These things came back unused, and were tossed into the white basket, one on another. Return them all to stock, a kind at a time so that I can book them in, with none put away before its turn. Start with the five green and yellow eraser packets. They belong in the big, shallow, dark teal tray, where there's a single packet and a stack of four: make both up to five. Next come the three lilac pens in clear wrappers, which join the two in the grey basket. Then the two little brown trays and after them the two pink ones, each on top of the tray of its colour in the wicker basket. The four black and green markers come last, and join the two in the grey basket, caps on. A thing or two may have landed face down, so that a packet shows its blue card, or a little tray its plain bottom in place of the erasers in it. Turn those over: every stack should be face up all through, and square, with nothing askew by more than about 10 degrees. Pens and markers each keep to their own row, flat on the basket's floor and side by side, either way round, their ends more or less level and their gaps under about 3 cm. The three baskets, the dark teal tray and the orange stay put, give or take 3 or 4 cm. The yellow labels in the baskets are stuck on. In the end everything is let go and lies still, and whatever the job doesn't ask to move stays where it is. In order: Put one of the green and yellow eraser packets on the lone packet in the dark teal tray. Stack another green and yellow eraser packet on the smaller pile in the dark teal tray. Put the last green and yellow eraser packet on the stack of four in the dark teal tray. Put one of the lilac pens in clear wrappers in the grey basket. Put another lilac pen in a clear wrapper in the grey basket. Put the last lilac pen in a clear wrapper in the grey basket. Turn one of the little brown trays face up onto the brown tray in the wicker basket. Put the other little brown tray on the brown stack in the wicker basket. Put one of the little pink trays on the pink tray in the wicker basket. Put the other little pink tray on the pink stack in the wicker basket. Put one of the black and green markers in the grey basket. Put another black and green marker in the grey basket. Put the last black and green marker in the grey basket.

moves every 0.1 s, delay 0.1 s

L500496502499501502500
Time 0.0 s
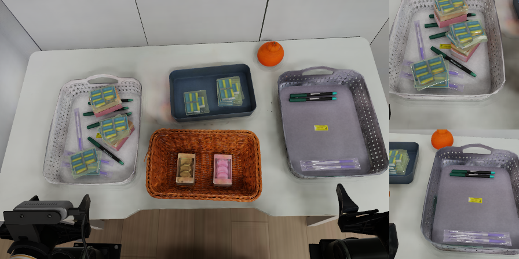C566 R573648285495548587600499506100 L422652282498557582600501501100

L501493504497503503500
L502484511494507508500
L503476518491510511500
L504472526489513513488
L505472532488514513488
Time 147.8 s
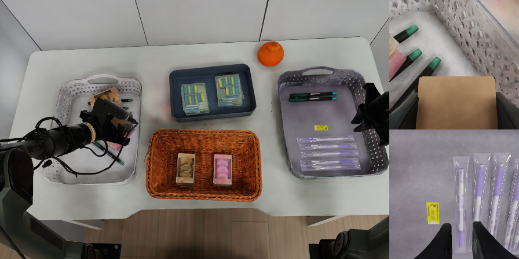C566 R598693335483599501500501400015 L434701347535576555583502445051

L496490502
L496493502
L496495502
L496495502
L496495502
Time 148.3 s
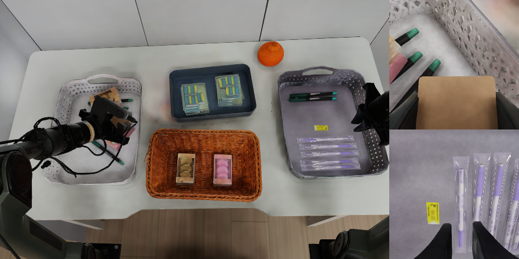C566 R598693335483599501500501400015 L434699347535576555583502444051

L496495502
L497496502
L498498501
L499499501
hold
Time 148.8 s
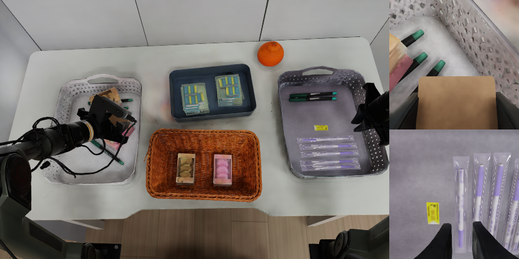C566 R598693335483599501500501400015 L433698348534576556583504445051

hold
R493497500502500502540 L505496501501498500490
R487494501503500504540 L510492502501495499490
R474488502507500509540 L520485502502490496490
R463485503509499512527 L528481500502486494490
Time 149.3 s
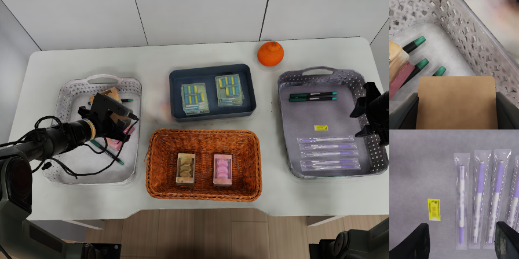C566 R598692335483598503500503400049 L435697349532575558584505446051

R464486503509499512515 L525484498501487494490
R462485503510499512500 L525484497500486493490
R459484504511499513500 L526484497498486491504
R459484504511499513500 L526485496498486491500
R458483505511498513500 L526486496496486490490
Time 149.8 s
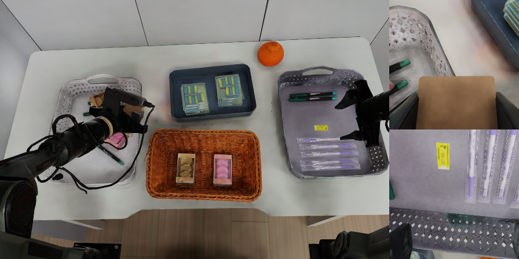C566 R583684335466593515498515401077 L447688350527571565593498464051

R457481506512498513500 L526486498496487489490
R457481506512498512500 L525486499495487489490
R457481505512498513500 L525487500494488488490
R456481505511498513500 L525489499493488487504
R457481505511498513500 L525491499493489488500
